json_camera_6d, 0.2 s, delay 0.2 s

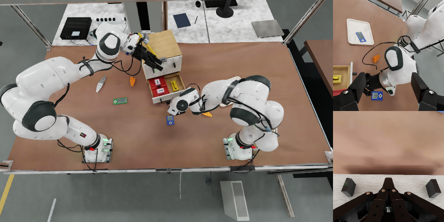R 49 -86 1265, -13 -16 98, -96 27 -8, 0. L -28 -253 891, 82 40 41, 7 64 -77, 76. Camera 1192, -2 -41 -91
{"right": {"position": [0.049, -0.086, 1.265], "rotation": [0.248, 0.951, 0.183, -0.960, 0.266, -0.082], "gripper": 0.000}, "left": {"position": [-0.028, -0.253, 0.891], "rotation": [0.567, -0.657, -0.497, 0.066, 0.638, -0.767], "gripper": 0.076}}

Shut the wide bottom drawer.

{"right": {"position": [0.044, -0.087, 1.267], "rotation": [0.237, 0.952, 0.194, -0.961, 0.259, -0.097], "gripper": 0.000}, "left": {"position": [-0.028, -0.253, 0.891], "rotation": [0.567, -0.656, -0.498, 0.066, 0.639, -0.767], "gripper": 0.076}}
